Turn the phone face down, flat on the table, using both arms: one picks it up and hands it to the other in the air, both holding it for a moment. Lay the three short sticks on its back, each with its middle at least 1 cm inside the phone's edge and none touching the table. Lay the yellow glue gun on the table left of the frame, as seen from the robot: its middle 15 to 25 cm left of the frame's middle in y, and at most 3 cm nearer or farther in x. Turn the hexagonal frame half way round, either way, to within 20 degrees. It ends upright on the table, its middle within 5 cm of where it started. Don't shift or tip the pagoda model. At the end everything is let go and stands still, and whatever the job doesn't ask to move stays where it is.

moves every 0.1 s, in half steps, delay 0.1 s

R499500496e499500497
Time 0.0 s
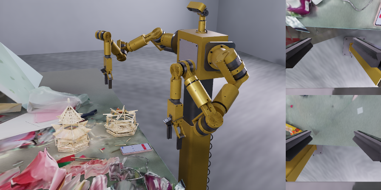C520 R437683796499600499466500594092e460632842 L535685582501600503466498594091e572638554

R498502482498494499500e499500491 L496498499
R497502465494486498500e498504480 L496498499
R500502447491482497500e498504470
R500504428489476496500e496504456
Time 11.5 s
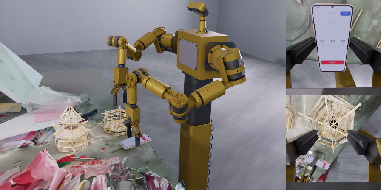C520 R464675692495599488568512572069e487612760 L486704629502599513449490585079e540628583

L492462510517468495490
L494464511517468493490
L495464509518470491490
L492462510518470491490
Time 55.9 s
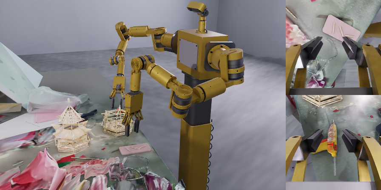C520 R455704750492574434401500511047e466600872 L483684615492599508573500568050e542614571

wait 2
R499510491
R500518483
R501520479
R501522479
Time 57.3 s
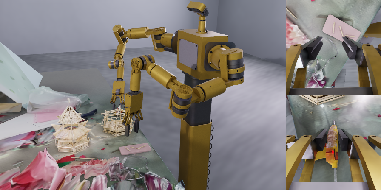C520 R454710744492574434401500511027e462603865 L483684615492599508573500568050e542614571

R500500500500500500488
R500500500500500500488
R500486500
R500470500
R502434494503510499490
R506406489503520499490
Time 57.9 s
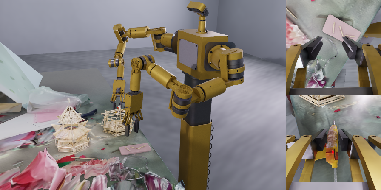C520 R455707745492576435401501513027e462602865 L483684615492599508573500568050e542614571

R510396459501518504490
R512402434501518504490
R519410422499518504490
R527414416499518504490
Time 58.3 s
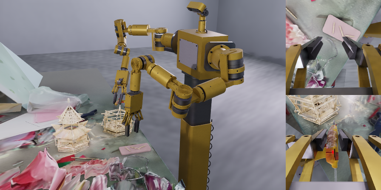C520 R456688737481577439405501532027e459594857 L483684615492599508573500568050e542614571

R529420417501516503490e468454368
R530422413499516502490e479444359
R528420408499516504490
R532424408499516504490
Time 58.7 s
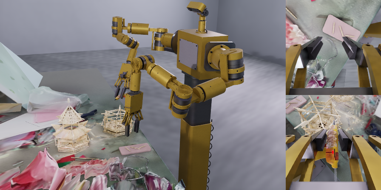C520 R460672721470577444412500547027e453586831 L483684615492599508573500568050e542614571

R532428409499518504490
R532430409499518504490
R534430408497518503490e548446375
R532432408497518501490e559450385
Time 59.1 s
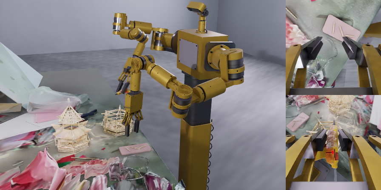C520 R465657704460576449421499561027e458577803 L483684615492599508573500568050e542614571

R532432408497518503490
R534434410497518503490
R524464449499508502490
R514490484
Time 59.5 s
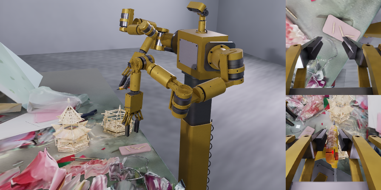C520 R470644687452575454430500572027e470570782 L483684615492599508573500568050e542614571

hold
hold
hold
R501502492e502504494
R504506470496498499490e503520486
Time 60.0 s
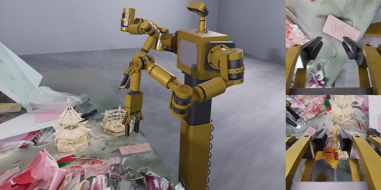C520 R470643685452574454430500572027e472570780 L483684615492599508573500568050e542614571

R509514444491498497490e504540476
R513524422489498496490e508560465
R515536408489496496490e513576456
R515548402489496494490e520590454
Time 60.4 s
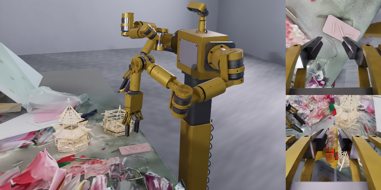C520 R471645672453571448429505570027e474579775 L483684615492599508573500568050e542614571

R513562403489498494490e529600453
R512578411491502495490e539608454
R509596425496504494490e551612457
R512612443499504496490e559610464
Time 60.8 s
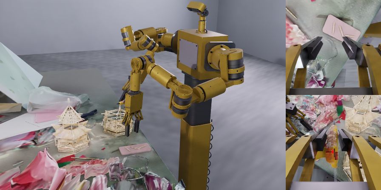C520 R471657651454567442429512570027e480599765 L483684615492599508573500568050e542614571

R513626462505504498490e566606470
R520636479510504497490e572596475
R527640497513504498490e574586482
R537634511515500499490e572574487
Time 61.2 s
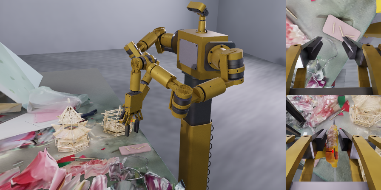C520 R471681643452569446431509572027e493619759 L483684615492599508573500568050e542614571

R543620517515498499490e564562493
R539604522513500498490e556546496
R536578519511498498490e543532498
R523548512509500499490e529514495
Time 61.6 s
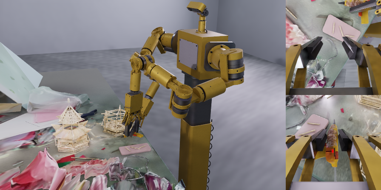C520 R477703646452573452430502572027e505631758 L483684615492599508573500568050e542614571

R511520504e518498491
R504506499e513488488
Re511484487
Re511484487
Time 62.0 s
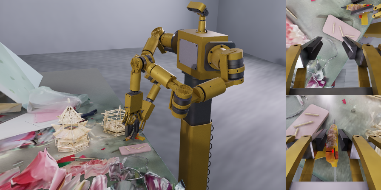C520 R479708648453574452430501571027e507635759 L483684615492599508573500568050e542614571

Re511484487
R500502500500500500490
R500504500
R500504500
R500506500
R500506500
R500506500
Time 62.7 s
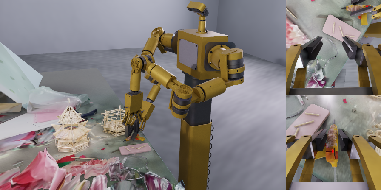C520 R479708647453574452430502571027e507635759 L483684615492599508573500568050e542614571

R500506500
R500506500
R500506500
R502506501
